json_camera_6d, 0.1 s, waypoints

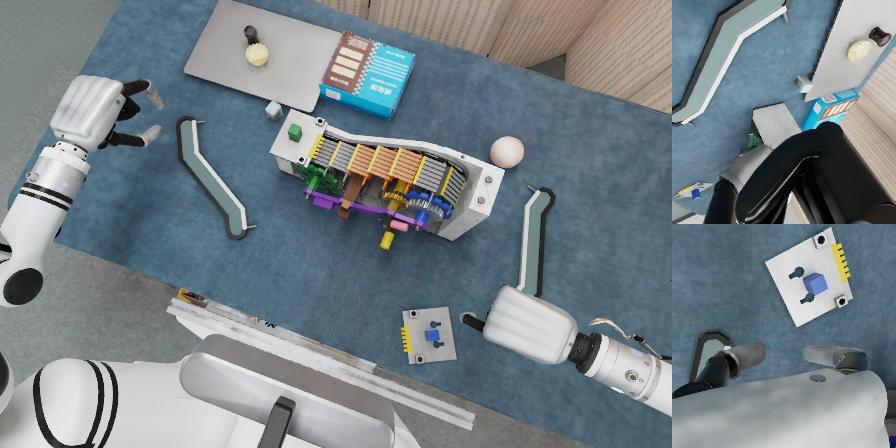R 242 159 626, -17 17 97, -92 -38 -9, 32, tips 3 97 124, -7 126 146, -14 81 85, -30 80 74, -46 82 66. L -288 -172 625, 68 -6 73, 14 -97 -21, 25, tips 8 97 121, 27 119 144, 22 86 74, 40 82 70, 57 84 62. Camera 751, 1 -25 -97
{"right": {"position": [0.242, 0.159, 0.626], "rotation": [-0.351, 0.909, -0.223, -0.921, -0.378, -0.090], "gripper": 0.032, "thumb": [0.003, 0.097, 0.124], "index": [-0.007, 0.126, 0.146], "middle": [-0.014, 0.081, 0.085], "ring": [-0.030, 0.080, 0.074], "little": [-0.046, 0.082, 0.066]}, "left": {"position": [-0.288, -0.172, 0.625], "rotation": [-0.724, -0.247, 0.644, 0.140, -0.967, -0.213], "gripper": 0.025, "thumb": [0.008, 0.097, 0.121], "index": [0.027, 0.119, 0.144], "middle": [0.022, 0.086, 0.074], "ring": [0.040, 0.082, 0.070], "little": [0.057, 0.084, 0.062]}}

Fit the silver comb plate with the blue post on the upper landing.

{"right": {"position": [0.232, 0.164, 0.633], "rotation": [-0.284, 0.933, -0.223, -0.947, -0.309, -0.086], "gripper": 0.034, "thumb": [0.003, 0.097, 0.123], "index": [-0.008, 0.125, 0.146], "middle": [-0.014, 0.081, 0.085], "ring": [-0.030, 0.080, 0.074], "little": [-0.046, 0.082, 0.067]}, "left": {"position": [-0.289, -0.172, 0.625], "rotation": [-0.719, -0.250, 0.649, 0.143, -0.966, -0.213], "gripper": 0.031, "thumb": [0.008, 0.097, 0.120], "index": [0.027, 0.118, 0.144], "middle": [0.022, 0.086, 0.074], "ring": [0.040, 0.082, 0.070], "little": [0.057, 0.084, 0.062]}}
